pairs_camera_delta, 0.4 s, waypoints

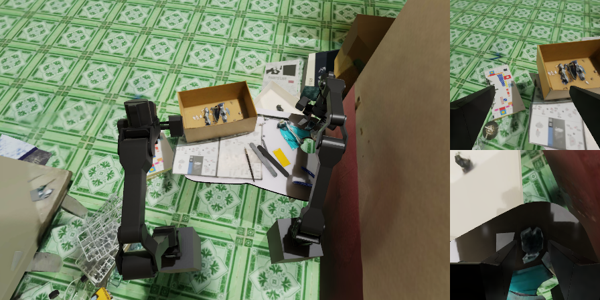R 389 -125 1122, 2 42 91, 77 57 -28, 36. L -222 -92 814, -7 -39 92, 100 -7 5, 86. Camera 971, -1 -46 -89

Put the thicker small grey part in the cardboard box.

R: position x=+0 y=+7 z=+14 rotation rx=-1.5 ry=-0.7 rz=-0.8 grip=+1 | L: position x=+0 y=+0 z=+0 rotation rx=+0.1 ry=+0.0 rz=+0.0
